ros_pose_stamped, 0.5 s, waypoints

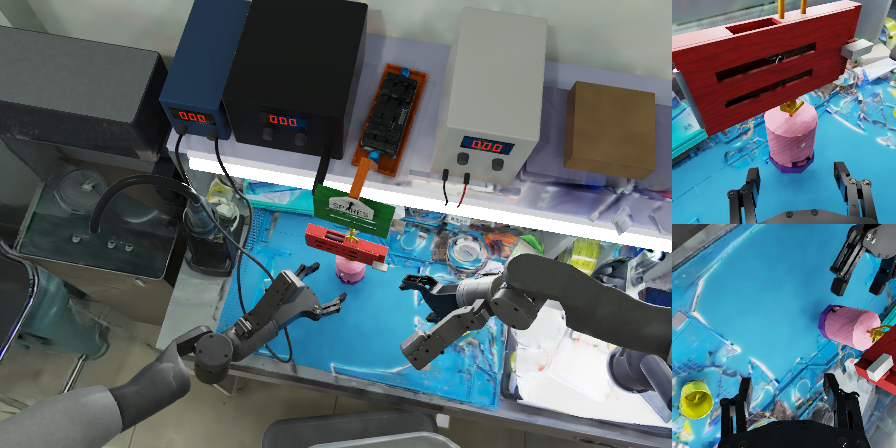R 352 -120 199, 22 41 -89, 69 58 43, 68. L 416 33 138, 53 -77 -35, -81 -58 5, 71. Camera 127 42 1163, 37 -3 -93, -8 -100 0
right_pose: {position: {x: 0.3521, y: -0.1204, z: 0.1986}, orientation: {x: 0.395, y: 0.888, z: 0.237, w: 0.018}}
right_gripper: {position: 0.0679}
left_pose: {position: {x: 0.4156, y: 0.0331, z: 0.1383}, orientation: {x: 0.737, y: -0.361, z: 0.498, w: 0.280}}
left_gripper: {position: 0.0712}

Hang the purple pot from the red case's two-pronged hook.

right_pose: {position: {x: 0.3518, y: -0.1203, z: 0.1984}, orientation: {x: 0.395, y: 0.887, z: 0.236, w: 0.018}}
right_gripper: {position: 0.0686}
left_pose: {position: {x: 0.4019, y: 0.0507, z: 0.1588}, orientation: {x: 0.737, y: -0.361, z: 0.497, w: 0.281}}
left_gripper: {position: 0.0724}
